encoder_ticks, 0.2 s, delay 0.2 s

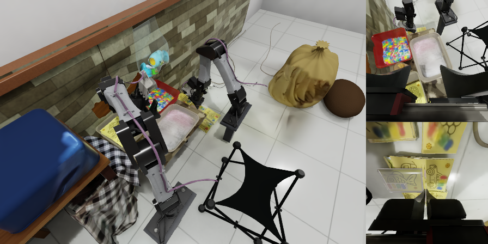R joints -11 133 41 19 -1 -8, 285 -365 79, 29 -4 -96, -4 -100 3, 2. L joints -23 102 93 -73 58 82, 271 60 463, -27 -80 -53, -95 32 -1, 86. Camera -129 400 1032, 35 -50 -79, -82 -57 -1
1927,3565,2518,2267,2036,1952,2,1788,3209,3104,1213,2704,2980,86

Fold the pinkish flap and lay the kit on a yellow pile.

1918,3564,2529,2279,2060,1949,0,1788,3209,3104,1213,2704,2980,87
